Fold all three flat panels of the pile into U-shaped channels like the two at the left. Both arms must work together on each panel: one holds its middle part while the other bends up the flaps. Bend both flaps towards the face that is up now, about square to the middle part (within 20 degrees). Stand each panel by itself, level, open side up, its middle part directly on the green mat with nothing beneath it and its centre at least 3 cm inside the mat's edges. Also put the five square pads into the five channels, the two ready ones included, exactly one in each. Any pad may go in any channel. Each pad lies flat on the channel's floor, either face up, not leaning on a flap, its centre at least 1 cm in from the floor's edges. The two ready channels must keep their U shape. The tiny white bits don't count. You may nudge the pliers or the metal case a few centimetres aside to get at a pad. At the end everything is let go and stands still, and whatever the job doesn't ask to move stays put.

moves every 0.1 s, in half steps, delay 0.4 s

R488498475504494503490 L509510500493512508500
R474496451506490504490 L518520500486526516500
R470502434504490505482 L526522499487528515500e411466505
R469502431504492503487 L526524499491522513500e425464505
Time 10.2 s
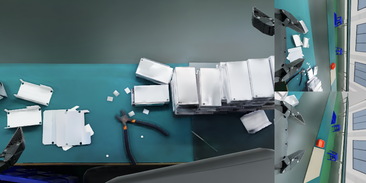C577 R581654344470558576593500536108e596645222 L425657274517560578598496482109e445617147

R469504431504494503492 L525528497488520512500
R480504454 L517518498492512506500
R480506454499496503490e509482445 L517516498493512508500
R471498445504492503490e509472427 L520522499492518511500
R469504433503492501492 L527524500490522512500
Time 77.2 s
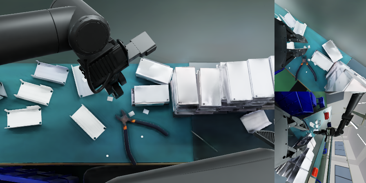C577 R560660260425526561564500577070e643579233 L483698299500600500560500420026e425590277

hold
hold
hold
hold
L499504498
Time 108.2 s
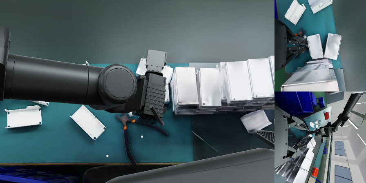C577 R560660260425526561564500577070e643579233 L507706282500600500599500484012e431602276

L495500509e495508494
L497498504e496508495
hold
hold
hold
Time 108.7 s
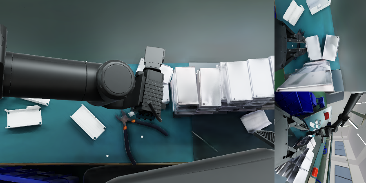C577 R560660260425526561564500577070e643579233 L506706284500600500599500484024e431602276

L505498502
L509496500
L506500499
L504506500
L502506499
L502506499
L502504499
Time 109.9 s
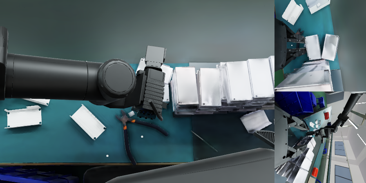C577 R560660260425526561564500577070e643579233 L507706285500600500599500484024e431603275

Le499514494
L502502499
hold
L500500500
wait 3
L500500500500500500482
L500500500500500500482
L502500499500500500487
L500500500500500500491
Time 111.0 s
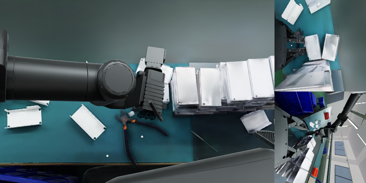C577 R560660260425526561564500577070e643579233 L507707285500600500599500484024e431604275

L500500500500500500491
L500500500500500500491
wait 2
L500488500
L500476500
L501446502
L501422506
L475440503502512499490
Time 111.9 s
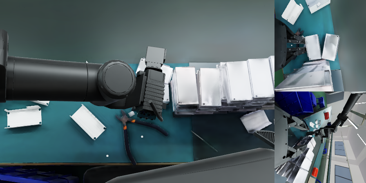C577 R560660260425526561564500577070e643579233 L507707285500600500599500484017e431604275

L447470497502524499490
L448490494500518500490
L446494493500520500490
L435494489500526500490e461462488
L446496493501518502490
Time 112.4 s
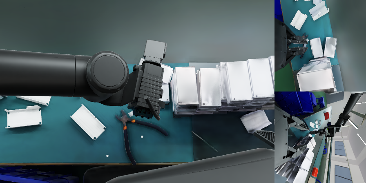C577 R560660260425526561564500577070e643579233 L503695284500600500598500478017e426598275

L446500495503520501490
L438504488500526500490
L447502492501518502490
L450502493501518502490
L446506490500522500490
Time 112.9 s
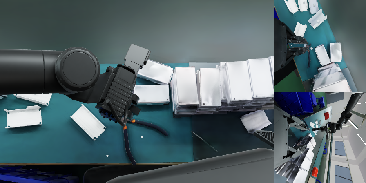C577 R560660260425526561564500577070e643579233 L489694281501600500592499460017e416591271

L447506492501518502490
L471502496501510502490
L478502495500508500490
L474502497500510500490
L473502495500510500490
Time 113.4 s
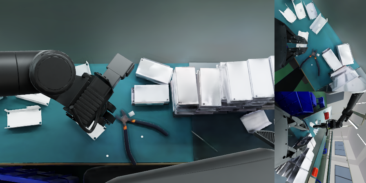C577 R560660260425526561564500577070e643579233 L476696279500600500582500443017e409587267

L480502496500508500490
L483502497500506500490
L487500500500506500490
L488500499
L488500499503504501490
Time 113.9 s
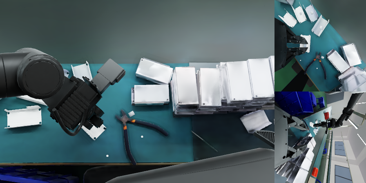C577 R560660260425526561564500577070e643579233 L469697277500600500577499436017e405586264

L488500499501506502490
L489500496
L492500502
L496500500
hold
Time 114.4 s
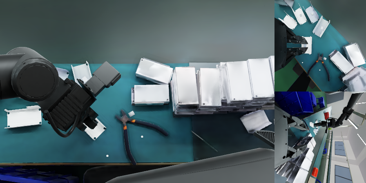C577 R560660260425526561564500577070e643579233 L466697277500600500574500432017e404585263

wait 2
L498504501502502499490
L498510501
L499518498
L502524499
L502522499
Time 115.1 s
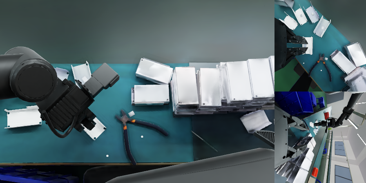C577 R560660260425526561564500577070e643579233 L465697277500600500573500431017e404585262

L502518499
L502514499
L502512499
L502512499
L502512499
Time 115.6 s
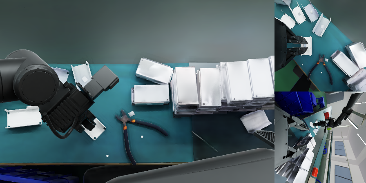C577 R560660260425526561564500577070e643579233 L464702277500600500572500431017e404587262

L502512499
L503508501
L503504501500502500514
L503502501500502500510
L502502499500500500507
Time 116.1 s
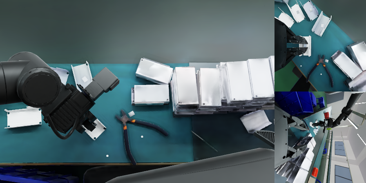C577 R560660260425526561564500577070e643579233 L464705276500600500572500431017e405589263

hold
hold
hold
hold
L500488500
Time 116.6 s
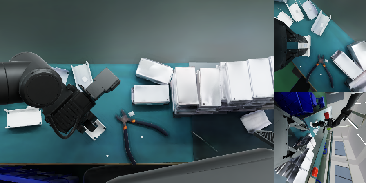C577 R560660260425526561564500577070e643579233 L465705277500600500572500430025e405589263

L500476500
L499452503
L500434504
L532452516502494499500
L561476519502488499500
L570488520502486499500
L568500516502484499500
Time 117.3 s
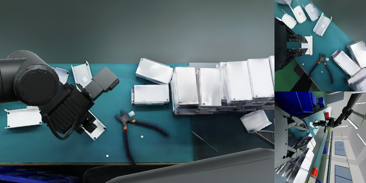C577 R560660260425526561564500577070e643579233 L464699275500600499572500431025e405587263

L570508517501484497500
L564508513499488498500
L540504509500492500500
L533506508500494500500
L533508508500492500500
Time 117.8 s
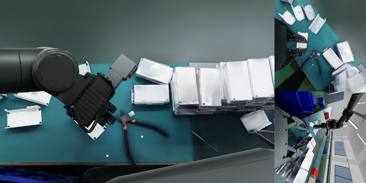C577 R560660260425526561564500577070e643579233 L479695279500600500580500440025e411586269

L536506509501492497500
L528506507
L522504505500496500500
L520502504
L518502505500496500500
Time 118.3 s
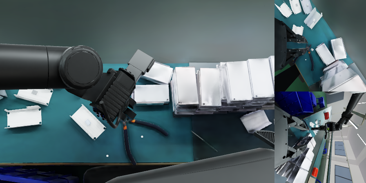C577 R560660260425526561564500577070e643579233 L489697281500600500584500446025e419590274

L513502505
L513500505
L513500505501498497500
L513500505
L508500503500498500500
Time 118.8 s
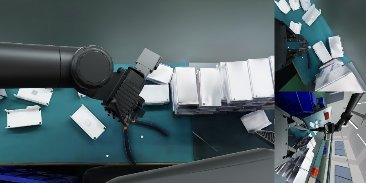C577 R560660260425526561564500577070e643579233 L494698282499600500586500449025e423592275

L506500504
L504498503
L504498503
L504498503
L503498501
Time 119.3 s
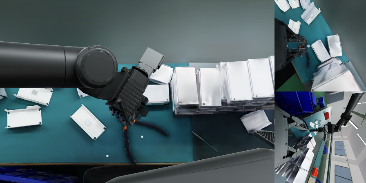C577 R560660260425526561564500577070e643579233 L496699283500600500587500450025e425593276

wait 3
L518500496500488500475
L532500493500478500475
L540500487499478498484
L541502489499478498500
L525524492499488498500
L508542494
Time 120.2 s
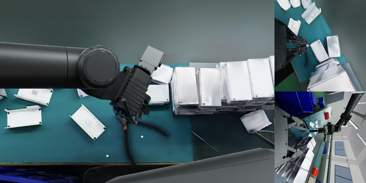C577 R560660260425526561564500577070e643579233 L498699283499600500590501456009e426594276

L496536497
L494520496
L494512501
L482510504
L474506506
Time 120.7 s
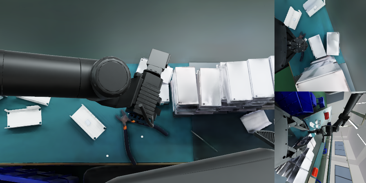C577 R560660260425526561564500577070e643579233 L504703282501600500595499467000e429600276

L472502507
L482500504
L486502503501502502527
L486502503501502502527
L486502503500500500521
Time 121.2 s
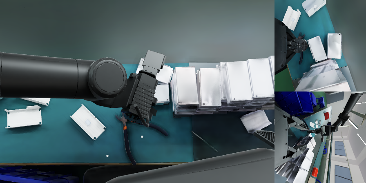C577 R560660260425526561564500577070e643579233 L502705282501600500595499468000e428601275

L486502503500500500508
L486502503
L486502503
L487502500
L491502500
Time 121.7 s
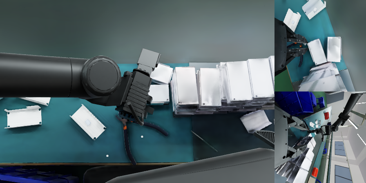C577 R560660260425526561564500577070e643579233 L499706283501600500595499468025e426600274

L495502498
L496502497
L496502500
L496502500
hold
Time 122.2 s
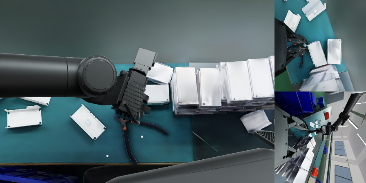C577 R560660260425526561564500577070e643579233 L497706284501600500595499468026e424599274

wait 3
L498498501
L497498499
L499502498
L501504497
L502506499
L502506499
L503504496
L503502496
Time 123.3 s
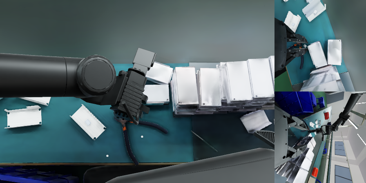C577 R560660260425526561564500577070e643579233 L496706284500600500595500467026e424599274

L503502496
L504502498
L504504498
L502502499
L502502499
L502504499
L502504499
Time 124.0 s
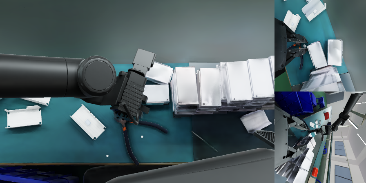C577 R560660260425526561564500577070e643579233 L496707284500600500595500467026e424599274

L500500500
hold
L500498500
L500496500
hold
L500496500500500500479
L500496500500500500479
L499498503500500500486
L499498503500500500489
L501498502500500500489
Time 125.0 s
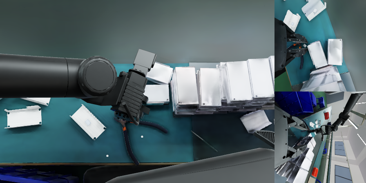C577 R560660260425526561564500577070e643579233 L496707283500600500594500467025e425599274

L500500500500500500489
hold
L500488500
L500476500
L501448502
L501428502
L475448503502496499490
L445476500502490499490
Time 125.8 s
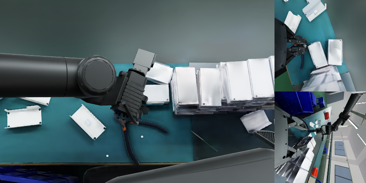C577 R560660260425526561564500577070e643579233 L496705283500600500594500467018e423598274

L426492498500488500490
L456496497500494500490
L456498497501494502490
L440498496500490500490
L424498495500488500490
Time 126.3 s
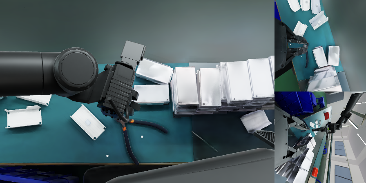C577 R560660260425526561564500577070e643579233 L489694283500600500596500472018e415592270

L455498495500494500490
L457500494500494500490
L440502496500490500490
L424504495499488503490
L458502496498494501490
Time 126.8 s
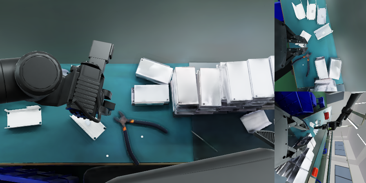C577 R560660260425526561564500577070e643579233 L474693283500600500598500480018e403589261

L458502496500494500490
L438502497500490500490
L424504495500488500490
L455504499500492500490
L454504498499492503490
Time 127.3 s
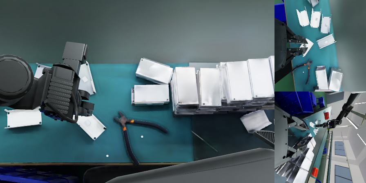C577 R560660260425526561564500577070e643579233 L462694282500600500599500486018e396587253

L440504496500490500490
L425508496500488500490
L454506498500492500490
L454504498501492502490
L440506496500490500490
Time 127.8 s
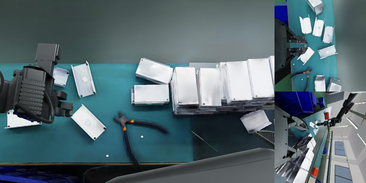C577 R560660260425526561564500577070e643579233 L447694282501600500600499495018e390585243

L431508496498490501490
L453506499499494503490
L463504498501494502490
L464506495500494500490
L462506496498494501490
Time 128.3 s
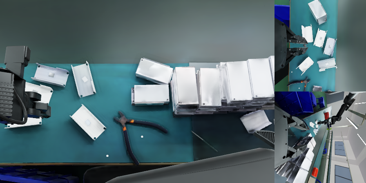C577 R560660260425526561564500577070e643579233 L433695281501600500600499503018e386583234

L470504499500496500490
L477504498500496500490
L481504498
L486502498
L486502498500498500490
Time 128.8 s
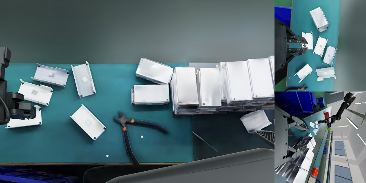C577 R560660260425526561564500577070e643579233 L423696281500600500600500508018e384583230

L486502498
L488502497
L488502499500498500490
L490502498
L493502499
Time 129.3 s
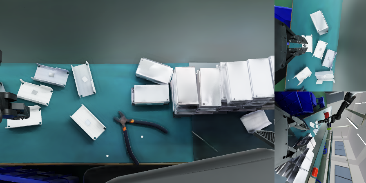C577 R560660260425526561564500577070e643579233 L419697280501600500599499510019e384582228

hold
hold
hold
hold
L498508496499498503490
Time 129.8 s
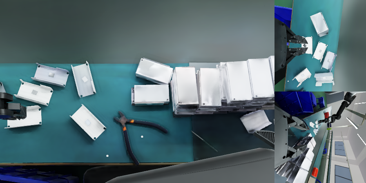C577 R560660260425526561564500577070e643579233 L417697280501600501599499511019e383582227

L498514496
L500522496
L499524498
L501522497
L502518499
L501516497
L499514498
L499514498
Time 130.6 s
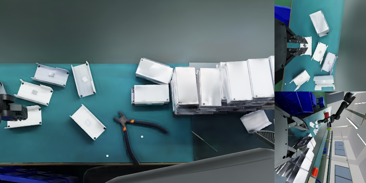C577 R560660260425526561564500577070e643579233 L417701280500600500599500512019e384583228

L500512500
L502512499
L502508499
L499504498500500500514
L500504500500500500509
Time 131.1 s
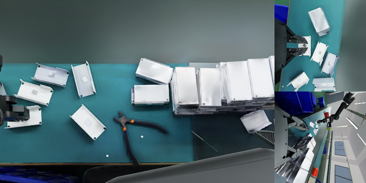C577 R560660260425526561564500577070e643579233 L417704280500600500599500512019e384584230

L500502500500500500506
hold
hold
hold
L502490499
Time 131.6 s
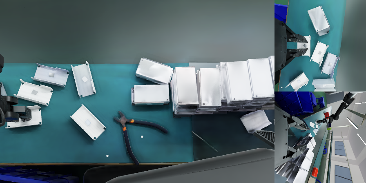C577 R560660260425526561564500577070e643579233 L417705280500600500599500512026e385585230

L502478499
L501448502
L501424506
L502402504502500499534
L504392494502500499534
L503400488504500498540
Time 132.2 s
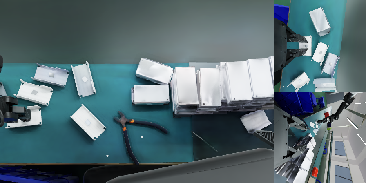C577 R560660260425526561564500577070e643579233 L417702279499600499599501512026e384584228

L505410482504500498540
L503448492502500499538
L503482505504502498525
L501496502502502499512
L499496503
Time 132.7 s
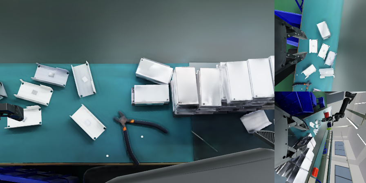C577 R560660260425526561564500577070e643579233 L417679275500600499599501513068e382579217

L499496503
L499496503
hold
hold
hold
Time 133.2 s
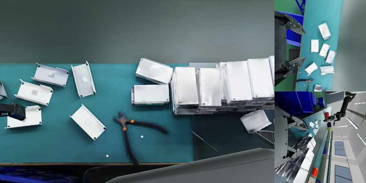C577 R560660260425526561564500577070e643579233 L417675275500600500599500512101e381579214

hold
hold
hold
hold
hold
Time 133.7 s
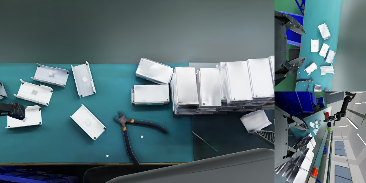C577 R560660260425526561564500577070e643579233 L417675275500600500599500512101e381579214

hold
hold
hold
hold
hold
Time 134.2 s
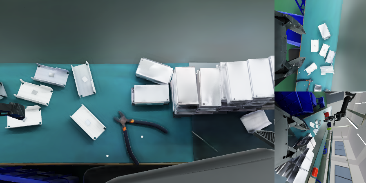C577 R560660260425526561564500577070e643579233 L417675275500600500599500512101e381579214

done
